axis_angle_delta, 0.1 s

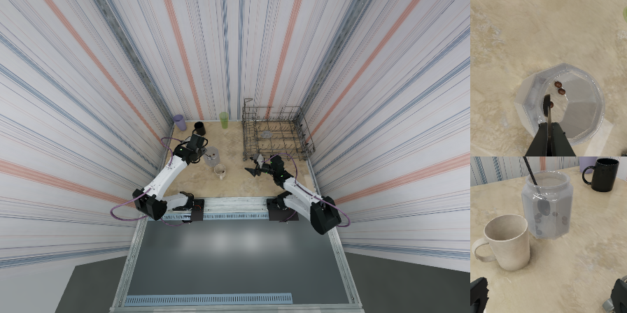R 220 -87 178, 42 86 -28, 90 -44 -1, 80. L 289 222 226, 61 7 -79, 54 -77 34, 3. Camera -167 -2 954, 49 0 -87, -1 -100 -1

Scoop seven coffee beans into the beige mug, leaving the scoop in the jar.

right position: 0.0 0.0 0.0; rotation: 0.08 1.00 0.05 0.1; gripper: 8.0
left position: 0.1 0.0 0.1; rotation: 0.39 -0.79 0.48 0.4; gripper: 0.0
